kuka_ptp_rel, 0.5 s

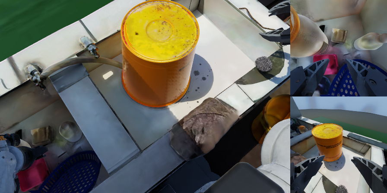R joints -147 -44 170 -100 34 27 77, 262 -514 214, 72 38 -58, 48 -87 2, 79. L joints 54 -37 -35 -90 -91 59 33, 445 266 -88, 24 -7 -97, -24 -97 1, 44. Camera 118 30 725, 32 -23 -92, -60 -80 0

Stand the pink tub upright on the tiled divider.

L: PTP_REL {A1 -3.69, A2 -2.97, A3 6.33, A4 5.13, A5 -11.90, A6 -1.06, A7 11.90}
L: GRIP(39.5)
